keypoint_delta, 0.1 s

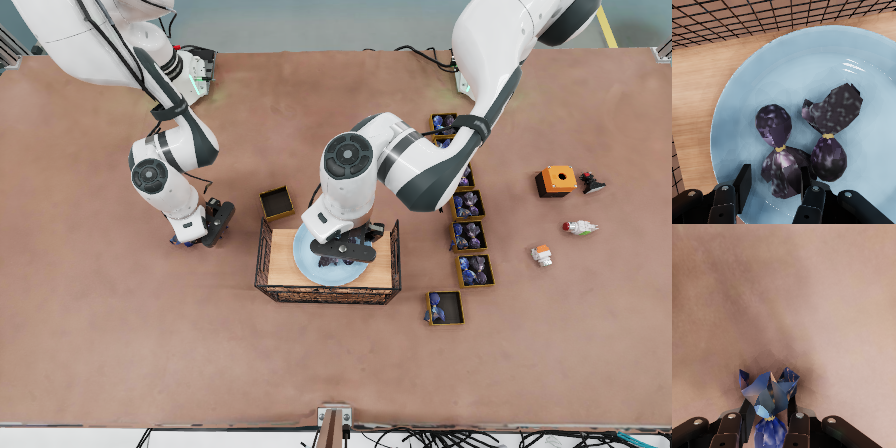R -373 920 328, 0 100 2, -41 2 -91, 30. L 22 754 243, 3 100 -2, -98 3 17, 45. Camera 934, -2 94 35, 100 2 0

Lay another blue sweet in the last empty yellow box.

R503499501498501492502500500 L492503494493498502493501505
